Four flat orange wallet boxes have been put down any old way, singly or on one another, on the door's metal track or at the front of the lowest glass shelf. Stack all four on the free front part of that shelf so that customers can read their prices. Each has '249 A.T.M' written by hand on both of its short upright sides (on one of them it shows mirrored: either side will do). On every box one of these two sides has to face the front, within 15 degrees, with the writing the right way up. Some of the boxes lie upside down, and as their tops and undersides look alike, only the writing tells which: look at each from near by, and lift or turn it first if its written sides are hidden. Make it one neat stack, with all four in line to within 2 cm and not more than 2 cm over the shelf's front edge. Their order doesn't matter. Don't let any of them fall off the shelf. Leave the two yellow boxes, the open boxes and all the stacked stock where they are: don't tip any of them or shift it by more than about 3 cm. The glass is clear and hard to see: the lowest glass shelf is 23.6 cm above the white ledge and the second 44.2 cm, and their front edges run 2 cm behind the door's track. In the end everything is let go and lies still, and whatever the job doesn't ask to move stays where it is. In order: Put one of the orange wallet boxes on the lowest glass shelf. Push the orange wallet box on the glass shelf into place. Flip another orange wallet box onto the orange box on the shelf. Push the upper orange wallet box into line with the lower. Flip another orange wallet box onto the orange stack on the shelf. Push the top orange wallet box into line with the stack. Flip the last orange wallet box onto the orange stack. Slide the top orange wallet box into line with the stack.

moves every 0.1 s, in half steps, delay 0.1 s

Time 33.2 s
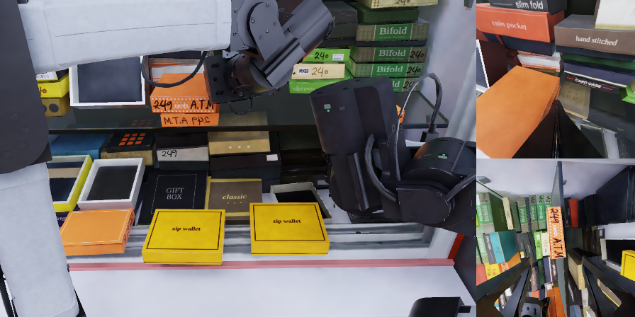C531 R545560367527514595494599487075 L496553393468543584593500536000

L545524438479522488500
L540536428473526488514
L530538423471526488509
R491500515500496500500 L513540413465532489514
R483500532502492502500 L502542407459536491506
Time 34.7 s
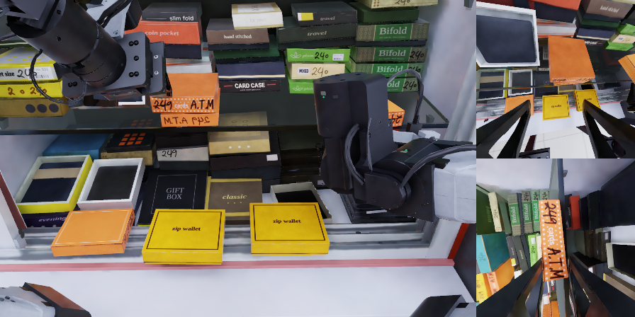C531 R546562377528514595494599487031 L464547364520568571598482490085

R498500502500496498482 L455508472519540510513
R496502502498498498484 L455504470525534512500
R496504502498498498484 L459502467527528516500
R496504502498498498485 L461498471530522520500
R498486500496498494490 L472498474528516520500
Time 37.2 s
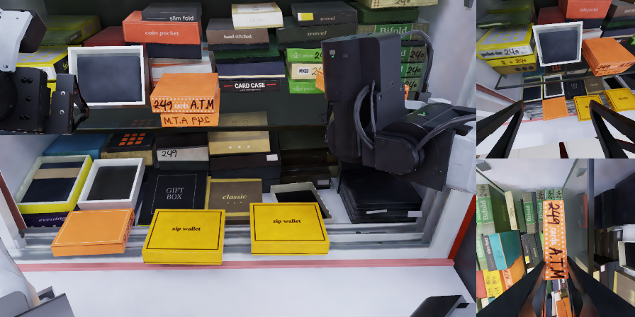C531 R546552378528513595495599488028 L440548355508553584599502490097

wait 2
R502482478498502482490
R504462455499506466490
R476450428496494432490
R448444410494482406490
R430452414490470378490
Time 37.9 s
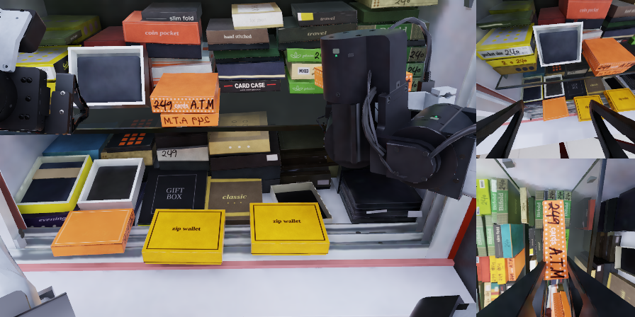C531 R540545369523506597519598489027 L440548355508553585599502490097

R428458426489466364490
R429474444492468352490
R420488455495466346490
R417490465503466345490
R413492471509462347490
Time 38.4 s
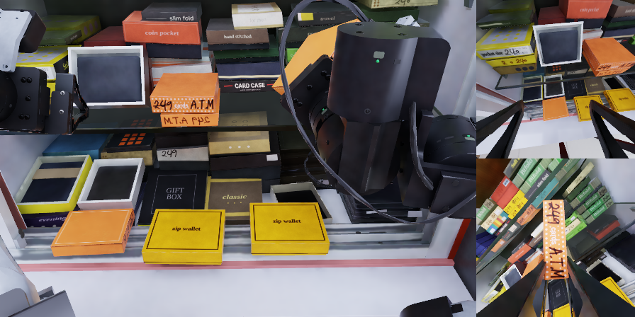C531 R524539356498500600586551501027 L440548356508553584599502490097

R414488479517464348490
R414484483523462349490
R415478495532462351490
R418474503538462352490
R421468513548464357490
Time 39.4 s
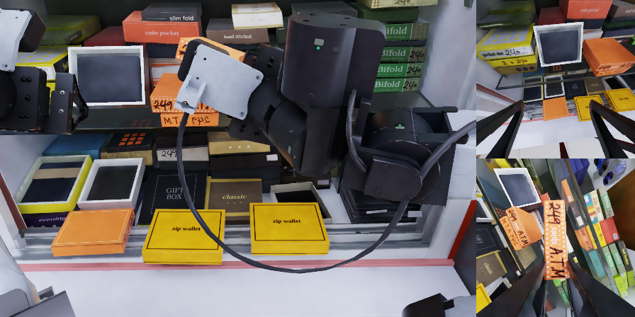C531 R499537363462497592524403507027 L440548356507553585599502490097

R410500550534456455490
R434514548518468480490
R462518529510480499490
R481518518507488507490
R488526503503490508490
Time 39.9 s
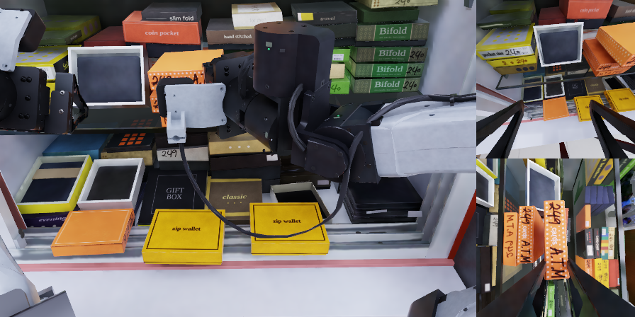C531 R489544374450499587500400499027 L440548356507553585599502490097

R492534501498492504490
R490522497498492504490
R492508497501492506490
R492506497501494506490
R492506497501494506490
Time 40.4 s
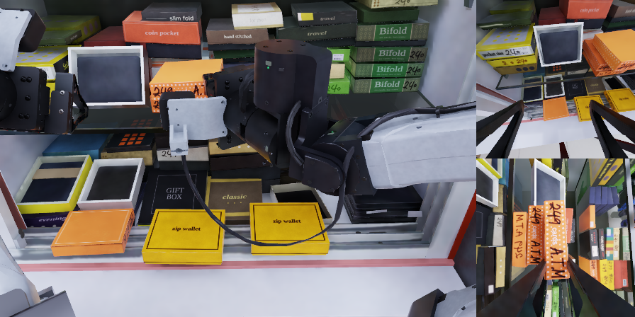C531 R489547375450499587499400499027 L440548356507553585599502490097

R492504497499494506540
R492504497498494504540
R494504499498496504533
R498512502496500500508
R509516483494506501500 L504516496495502486500
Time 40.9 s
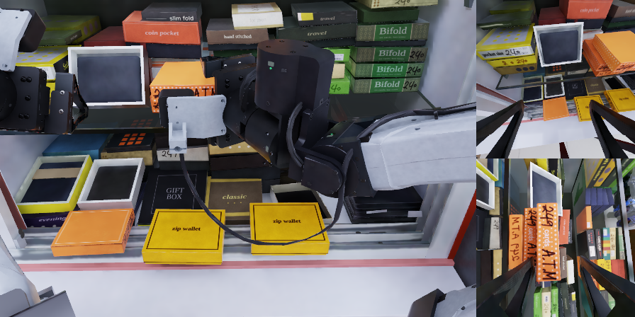C531 R489546374449497586502400497072 L440548356507553585599502490097

R519518464492512501500 L507532493490502473500
R526512446482518522500 L493556487488492449500
R527502436473522542500 L486574481486484429500
R518498456459532580500 L462592479489474415492
R512502481445540609500 L454596482494472410492
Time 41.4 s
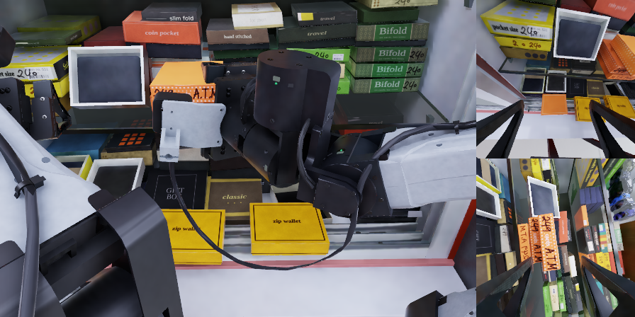C531 R489546364453496588521402506072 L430557353506557582597477509094

R506506496442546625495 L452596484501476412490
R504492500447548635495 L455592488507478417494
R506480496458550642493 L465574495509486421492
R506480496466552643500 L474558502512492423494
R501486494475548635500 L479546510510500431492
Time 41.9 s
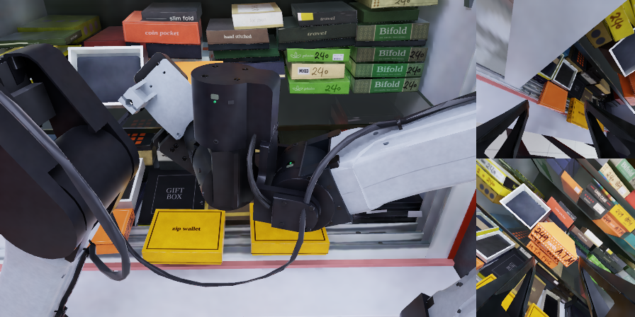C531 R485548363477500597583447519064 L414577350520554581567432528080

R497492492481544626500 L483542511509504437495
R494492502488534599500 L500564502508506447494
R491492515494526575500 L509586489504506453500
R491494533497514538500 L538600477508500457500
R486496543499502512500 L562608471510496457500
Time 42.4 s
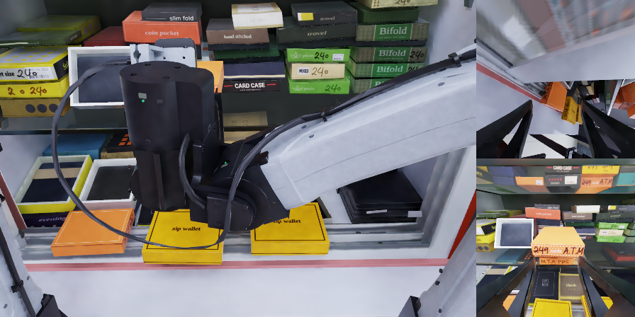C531 R481548364495500600600503505064 L409595349539544581541413527072

R492492551 L582588477513490459500
R492492547 L587568489511490463500
R489494541500498496500 L579532503509492469500
R489496537 L567508512508496471500
R491502533497500492500 L541490513506496477500
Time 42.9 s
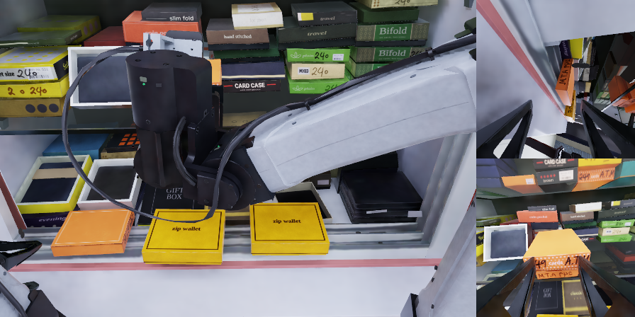C531 R482547373497499600600506503064 L423610346542533584522406526072

R497506530497502488500 L529484512504496480500
R498506520497500490500 L523480508504496480500
R497506512497500490500 L523480508504494478500
R494506504497500490500 L525478506504496478500
R494506502497500490500 L525480506502496478500
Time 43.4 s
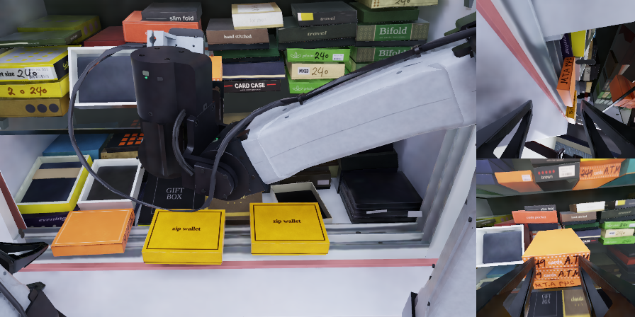C531 R482547377498499600600505502064 L424611346542532585522406525072

R494506502497500490500 L522480504502496480500
R494506502497500490500 L518482502500498482500
R494504502497500490500 L512486501501498486500
R496500502497500492500 L506492501499500492500
L504496500
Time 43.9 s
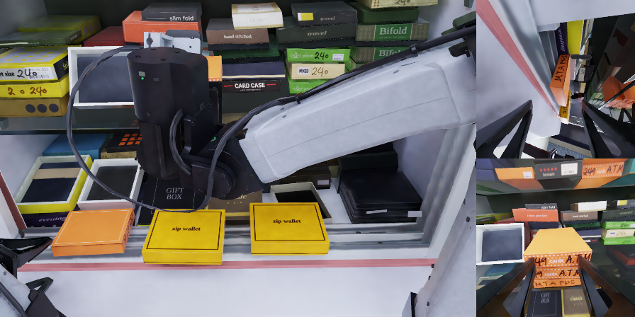C531 R481548377498500600600502502064 L426608347543528586514404524072

hold
hold
hold
hold
hold
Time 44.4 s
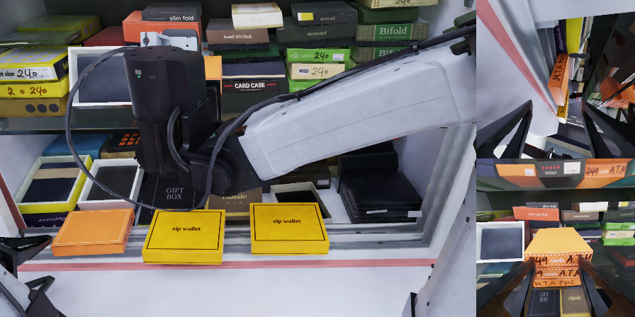C531 R481548377498501600600500502064 L427608347544527586512404524072

R511506485497496488500 L491504515500496504500
R518514470494492474500 L485508531502492506500
R539520463487482459500 L487508539503492508500
R561524461484474449500 L487506539503494508500
R577532459475458442508 L487504535505494508500
R587548463469448436508 L487504531504494506500
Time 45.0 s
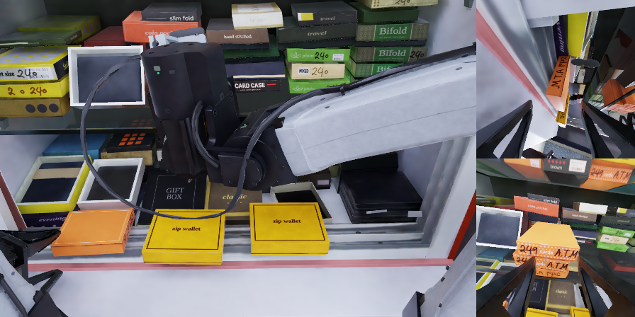C531 R489549372487509599597481514067 L428609352544528585512404525072

R603556465459440443513 L488502527505494508500
R613560460452434450509 L488500525505496508500
R616550452451438468512 L488500521507496507500
R610540443452444482508 L490500519507498507500
R595524438458456498511 L493498515507498507500
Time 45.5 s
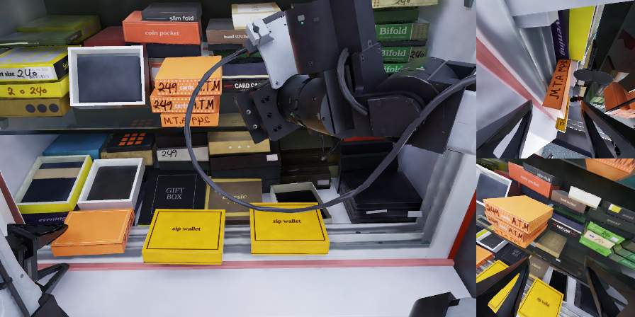C531 R518550370468534588585469543087 L429610356544528585511404526072

R583508437465464509507 L495496512507500509500
R569508434469474515508 L495496510507500507460
R561506435474482520505 L493500509506498505460
R547504436476490526500 L493500507506498505460
R545504440478498530500 L491498507506498505479
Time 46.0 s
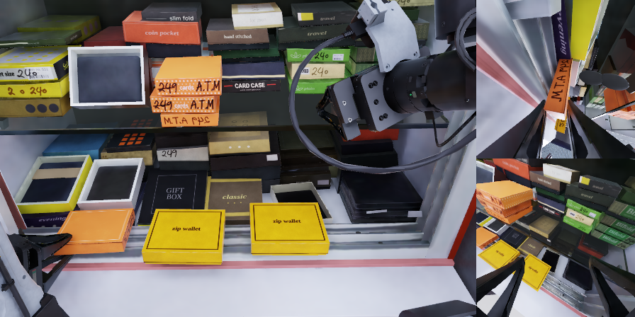C531 R543548363466545583588484544098 L430610357544527586509404526029

R539498444483504534500 L490502505505500510483
R538496451487512535500 L492514501499504516487
R531496459493514533500 L492516501497504516488
R525496468497516530500 L492516501497504516488
R516496479500512522500 L502494496495504506490
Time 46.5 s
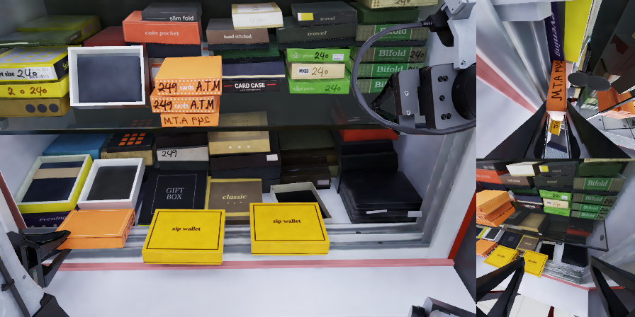C531 R558547356476546586597504525098 L429608357543523587505403523024

R513494489501510514500 L509470493492504499490
R501496494503502508500 L507446493494504501490
R494498499 L506428496496502498490
R492500499500496504500 L500432500500502500490
R490500499500494502500 L494438504504498500490
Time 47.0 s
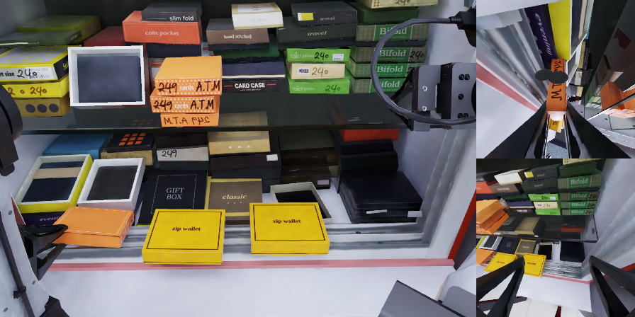C531 R561546355480544587598508518098 L429602357544531584516405527024

R490500499500494502500 L496454504507496493490
R490500499502494502500 L499462506509496489490
R492500499 L502468506507496487490
R494502501 L501468506507496487490
R496502500 L499468506507496487490
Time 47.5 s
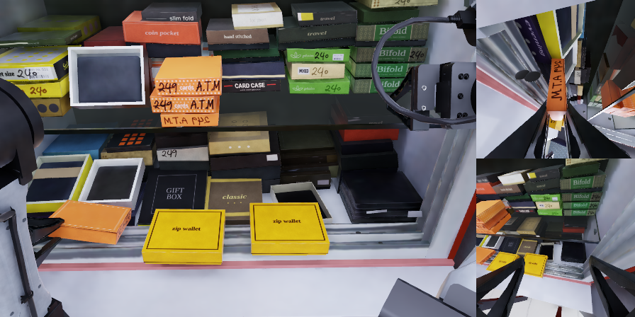C531 R560546355478543587598509520098 L429600356544533584519406527024

L499468506509494487490
L499472506509494489490
L501476506509496489490
L501482506507496493490
L498486504506498496490
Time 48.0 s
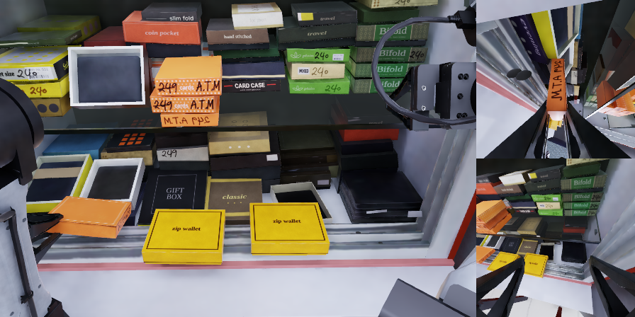C531 R560546355478544587597509521098 L429597357544529585514404526024

L498494502
hold
hold
hold
hold
